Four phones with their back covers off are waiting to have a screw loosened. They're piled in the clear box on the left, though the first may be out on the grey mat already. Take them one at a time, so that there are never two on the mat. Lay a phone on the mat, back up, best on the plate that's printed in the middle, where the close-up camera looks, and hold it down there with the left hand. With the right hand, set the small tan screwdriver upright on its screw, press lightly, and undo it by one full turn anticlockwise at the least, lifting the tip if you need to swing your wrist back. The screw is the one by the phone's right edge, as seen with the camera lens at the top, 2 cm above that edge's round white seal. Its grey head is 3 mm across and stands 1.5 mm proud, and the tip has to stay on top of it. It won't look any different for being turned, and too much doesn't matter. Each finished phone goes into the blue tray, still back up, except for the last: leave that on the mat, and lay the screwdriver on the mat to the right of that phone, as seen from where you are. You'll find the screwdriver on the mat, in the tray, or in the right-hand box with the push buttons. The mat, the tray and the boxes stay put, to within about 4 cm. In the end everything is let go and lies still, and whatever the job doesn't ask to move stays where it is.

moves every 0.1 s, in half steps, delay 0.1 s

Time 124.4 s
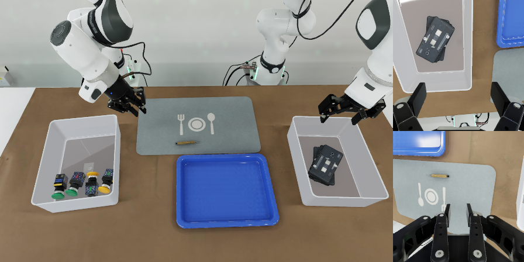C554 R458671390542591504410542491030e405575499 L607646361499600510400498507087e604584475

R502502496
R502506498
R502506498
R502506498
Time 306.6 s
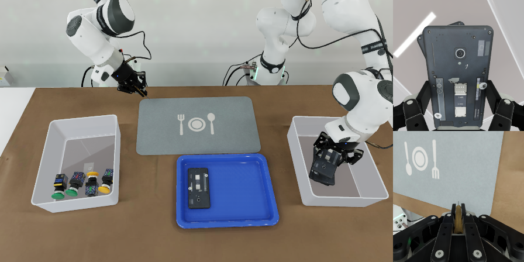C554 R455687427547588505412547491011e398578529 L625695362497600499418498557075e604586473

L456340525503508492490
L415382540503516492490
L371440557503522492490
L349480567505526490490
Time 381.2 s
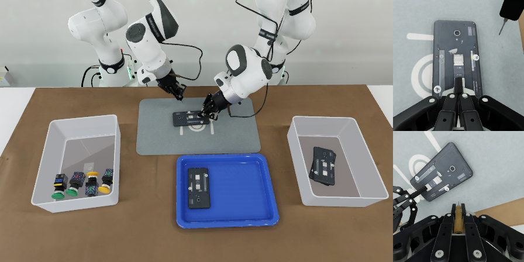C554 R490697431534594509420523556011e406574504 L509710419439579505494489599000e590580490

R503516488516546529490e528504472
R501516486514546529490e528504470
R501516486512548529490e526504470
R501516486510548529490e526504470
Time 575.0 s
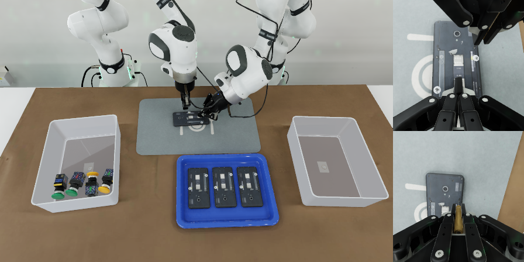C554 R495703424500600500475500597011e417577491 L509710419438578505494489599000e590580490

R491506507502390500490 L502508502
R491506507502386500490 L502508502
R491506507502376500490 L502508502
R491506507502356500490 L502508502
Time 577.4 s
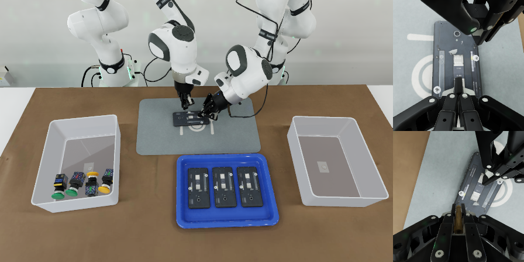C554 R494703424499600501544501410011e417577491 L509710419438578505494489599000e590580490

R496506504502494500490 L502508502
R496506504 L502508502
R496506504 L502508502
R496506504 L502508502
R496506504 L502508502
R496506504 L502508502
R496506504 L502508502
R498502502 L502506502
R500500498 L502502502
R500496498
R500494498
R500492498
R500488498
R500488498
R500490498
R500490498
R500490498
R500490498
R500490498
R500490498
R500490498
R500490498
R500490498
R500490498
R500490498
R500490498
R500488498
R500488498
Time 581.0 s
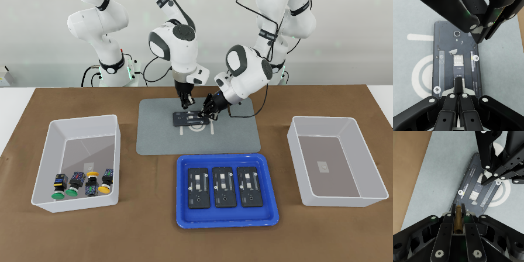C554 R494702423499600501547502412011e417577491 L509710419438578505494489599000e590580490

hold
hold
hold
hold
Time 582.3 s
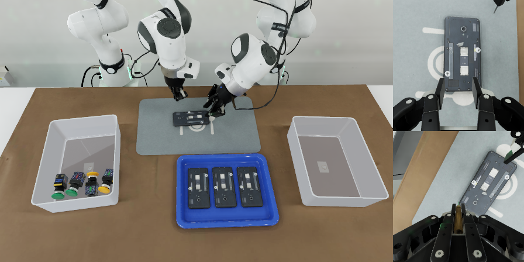C554 R483690425502598520560515422011e412576495 L520694415455589504488489599054e595577503

R411514479549464488490 L650344509502480452534
R421520478549464488490 L638360510501480454520
R438530475551466486490 L604392508501484464508
R452538472551466484490 L576418508500488474500
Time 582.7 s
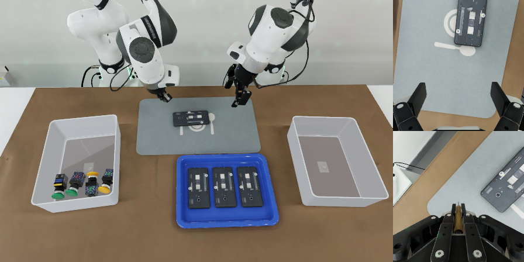C554 R468689425502590543576527440011e411577489 L540674414476597502477492597087e600576517

R468546470551470482490 L543448511501492484500
R478550466550472480490 L527468514501494490500
R488554467550474478490 L517476515500496494500
R492556467550476478490 L515478515
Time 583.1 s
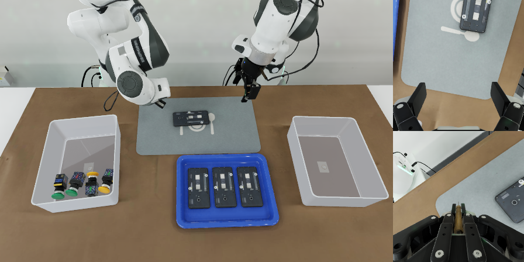C554 R462693424503577564587529461011e414582474 L544671413481598502475493597087e600576520

R498558468550476478490 L515476515
R502560468550478478490 L515476515
R506562468548478475490 L513476513
R506564468548478475490 L509480511
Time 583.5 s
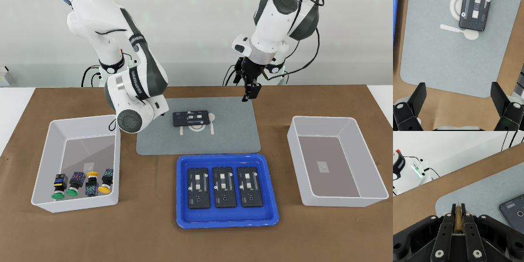C554 R462697423502560580595524480011e417592458 L545670414483598503474493596087e600576521

R508560471544482479490 L507486509
R508554473537484483490 L504496504
R506544476525490490490 L502504502
R502534478514496497490 L502508500
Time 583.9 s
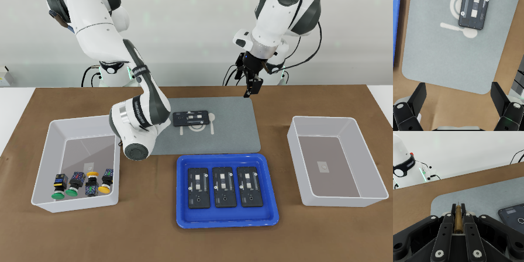C554 R463703422500543590599515493011e419603446 L546667415483599501474494596087e601576523

R497524482506498500490 L502510500
R495518486 L502508500
R495516488 L500506498
R493520489 L498504496
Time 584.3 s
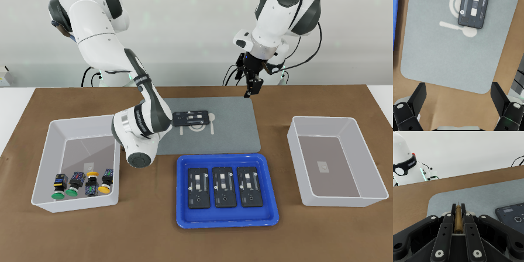C554 R463703421499541591599514494011e419607443 L546668415483599502473494596087e601576523

R491522491502500506490 L496502496
R490522493502500506490 L496502496
R492518495502500506490 L496502496
R496510498 L496502496
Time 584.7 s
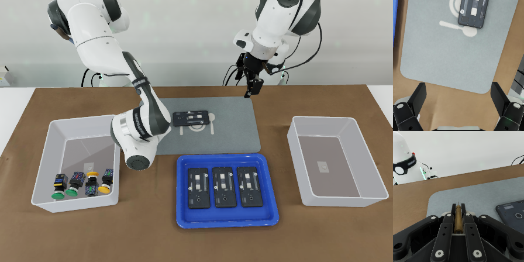C554 R463705420500540592599514494011e418609441 L546668415483599502473494596087e601576523

L496502498
R500496500
R500492500
R498494502
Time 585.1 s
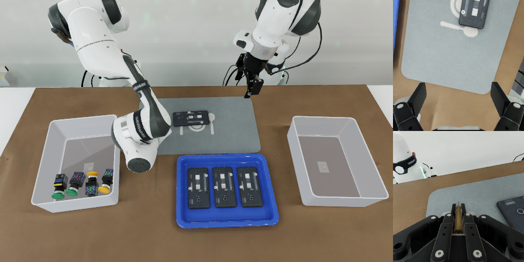C554 R463706419499540592599516494011e418610440 L546668415483599501473494596087e601576523

R498496504
R498496504
R498496504
R498498504
R498498504
R498498504
R498498504
R498502504
R498506504
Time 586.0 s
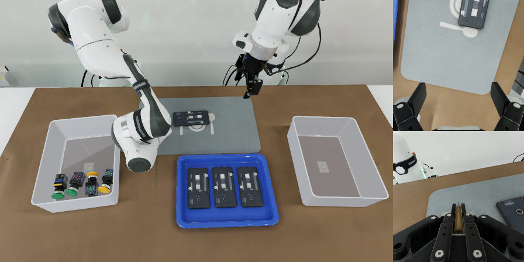C554 R463706419499540592599516494011e418610440 L546668415483599502473494596087e601576523

R498512504
R498516504
R500520504
R500522502
R500526500e489512489
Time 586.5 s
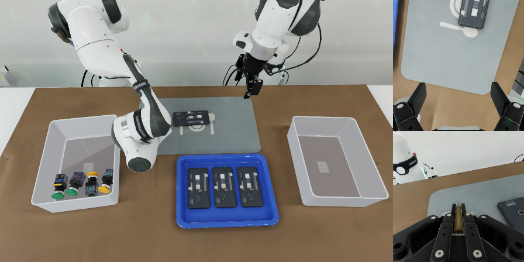C554 R462706420499540592599516495011e418610440 L546668415483599502474494596087e601576523

R502530498e487514487
R504530498
R506530496
R506528496
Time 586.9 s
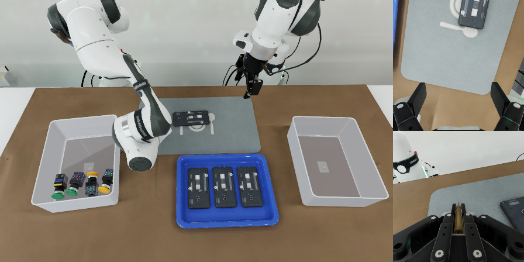C554 R462707420497540591599516496011e418610440 L546668415483599502474494596087e601576523

R508526495
R508524497
R508522495
R508522495
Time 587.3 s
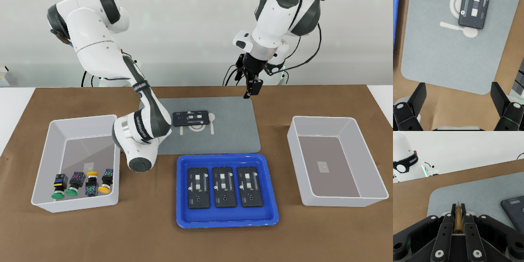C554 R462708420497540591599516495011e417610439 L546668415483599502474494596087e601576523

R508522495
R506518496
R504512496
R502506496
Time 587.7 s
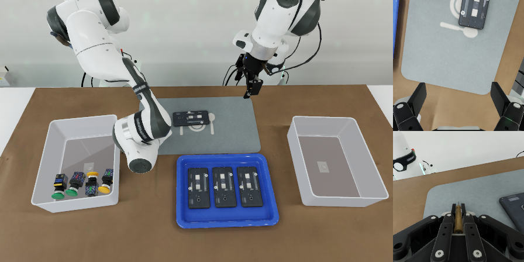C554 R462710420499540592599516494011e417611439 L546668415483599501474494596087e601576523

R502502496
R502502496
R502502496
R502502496
R502502496
R502502496
R502502496
R502502496
R502502496
R502502496
R500502496
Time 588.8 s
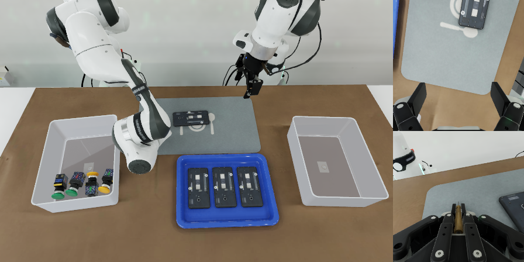C554 R462710420499540592599516494011e416612438 L546668415483599501474494596087e601576523

hold
R500502498500500500519
R500502498500500500519
R500502500500500500519
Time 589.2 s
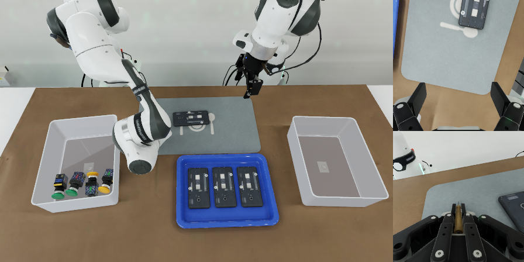C554 R462710420499540592599516494016e417612438 L546668415483599501474494596087e601576523

R504504500500500500508
R504504504
R504504504
R504504504
R502504504
R502504504
R502504504
R502504504
R502504504
R502504504
R504482498
R505460490
R503432484496502502500
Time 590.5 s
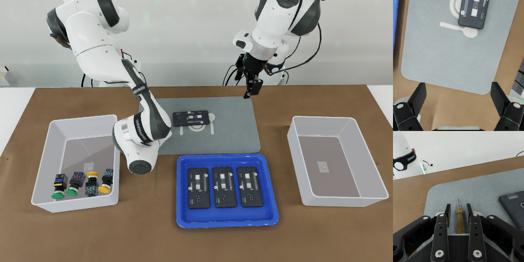C554 R463710418498541591599516495030e417612438 L546668415483599502474494596087e601576523

R499402482492502501500
R485366487471508508500
R477338492451512512500
R466322501433516517500e458316685
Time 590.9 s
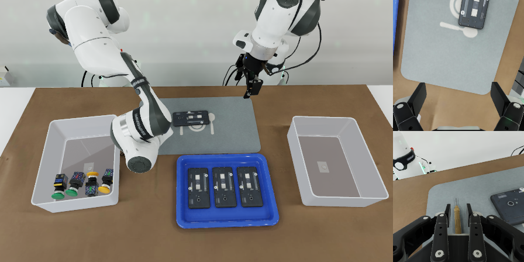C554 R464700412499551586598518490030e416605445 L546668415483599502474494596087e601576523

R455320515420516518500e455310727
R447354532431514517500
R445396544447510516500
R450448548469506514500
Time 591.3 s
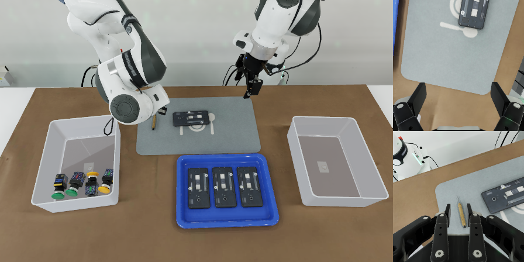C554 R464678407502576565596517477030e413588462 L546668415483599502474494596087e601576523

R459488543487504509500
R465508536498502506500
R470512530
R472506526
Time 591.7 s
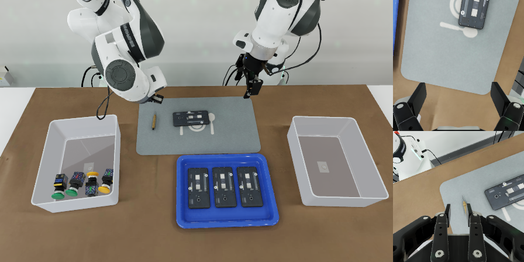C554 R461674410500582557595518474030e411582473 L546668415483599502474494596087e601576523

R474500524
R478496522
R485492519
R489490515
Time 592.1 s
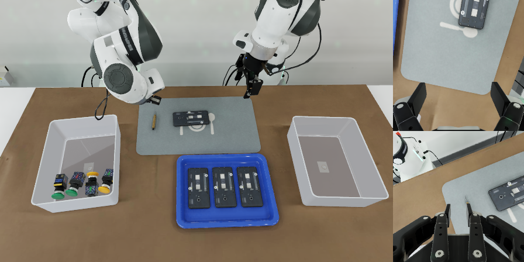C554 R459675412500581558594520473030e411581474 L546668415483599502474494596087e601576523

R493490510
R498494504
hold
R500502496
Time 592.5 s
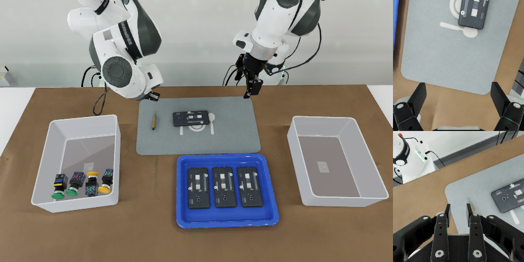C554 R458674414499582557594520473030e411580477 L546668415483599502474494596087e601576523

R500504496
R502504496
R502504496
R502504494
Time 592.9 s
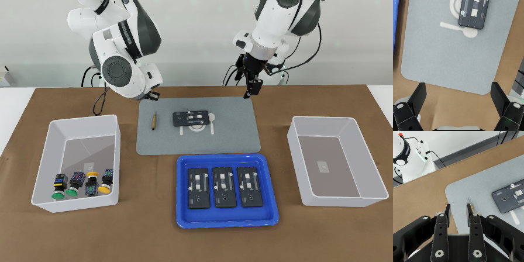C554 R458674414499582557594520473030e411580477 L546668415483599502474494596087e601576523

R502504494
R502504494
R502504494
R502502494
R502500494
R502498496
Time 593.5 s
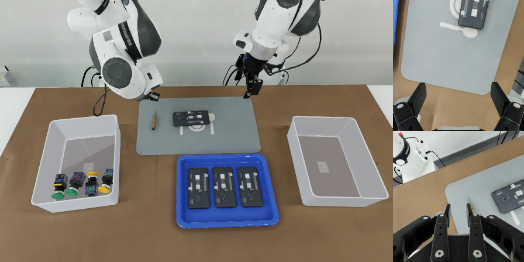C554 R458675414499582558594520474030e411580477 L546668415483599502474494596087e601576523

R502496496
R502496496
R502496498
hold
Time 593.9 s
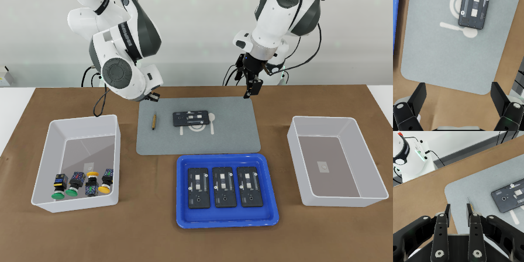C554 R458674413499582557594519474030e411580476 L546668415483599502474494596087e601576523

hold
hold
hold
hold
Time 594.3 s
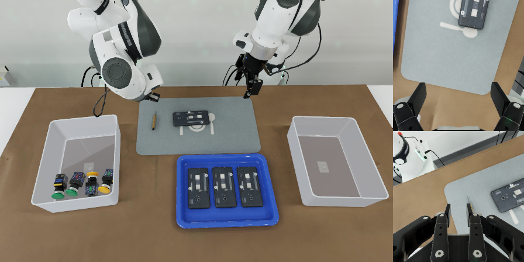C554 R458674413499582557595519474030e411580476 L546668415483599502474494596087e601576523

hold
hold
hold
hold
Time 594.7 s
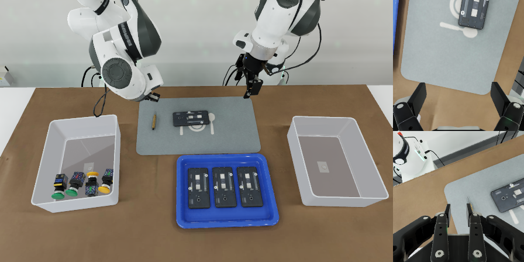C554 R458674413499582557595519474030e411580476 L546668415483599502474494596087e601576523

hold
hold
hold
hold
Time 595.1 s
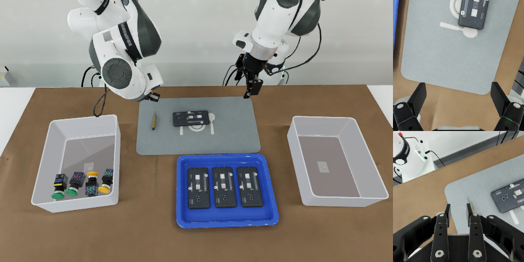C554 R458674413499582557594519474030e411580476 L546668415483599502474494596087e601576523

done
